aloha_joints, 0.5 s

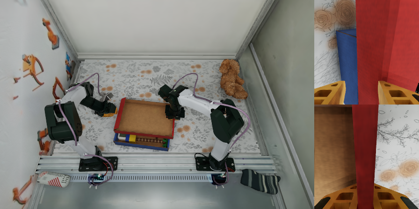R joints 44 102 74 -63 1 48, 235 -97 75, 0 -2 -100, -11 -99 2, 8. L joints 7 97 63 -71 41 19, 252 237 98, -8 -69 -72, -6 -71 70, 35. Camera -179 -1 946, 50 0 -87, 0 -100 0
[0.118, 1.687, 1.104, -1.241, 0.715, 0.340, 0.38, 0.763, 1.777, 1.291, -1.094, 0.014, 0.842, 0.09]

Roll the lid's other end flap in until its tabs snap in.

[0.060, 1.649, 1.091, -1.206, 0.751, 0.277, 0.40, 0.763, 1.777, 1.291, -1.095, 0.015, 0.841, 0.00]
